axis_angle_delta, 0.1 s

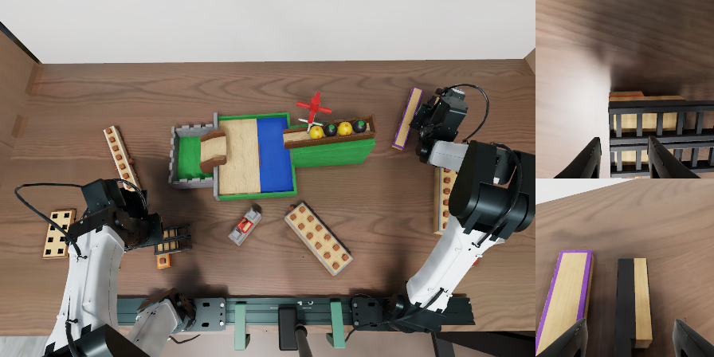R 544 -434 48, 78 -37 -50, -43 -90 -1, 49. L 187 334 78, 16 3 -99, 19 -98 0, 29. Camera 60 37 806, 34 2 -94, 0 -100 -2

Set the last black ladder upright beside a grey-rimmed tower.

right position: 0.9 -0.6 -0.8; rotation: 0.28 0.84 0.46 0.5; gripper: 5.0
left rotation: -0.31 0.11 0.94 0.1; gripper: 2.8
